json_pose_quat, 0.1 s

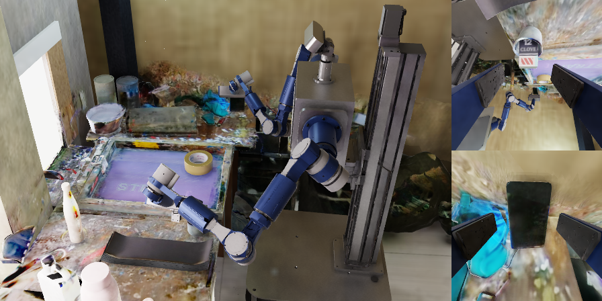R 368 -678 202, 5 -80 -59, -100 -8 2, 86. L 408 283 291, -17 -68 -72, 98 -18 -6, 68. Camera 110 1492 1367, 12 -82 -56, -99 -14 0
{"right": {"position": [0.368, -0.678, 0.202], "rotation": [0.313, 0.660, -0.600, 0.325], "gripper": 0.086}, "left": {"position": [0.408, 0.283, 0.291], "rotation": [0.218, 0.703, 0.603, -0.306], "gripper": 0.068}}

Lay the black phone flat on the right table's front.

{"right": {"position": [0.366, -0.690, 0.190], "rotation": [0.324, 0.650, -0.609, 0.319]}, "left": {"position": [0.406, 0.283, 0.289], "rotation": [0.215, 0.703, 0.606, -0.305]}}
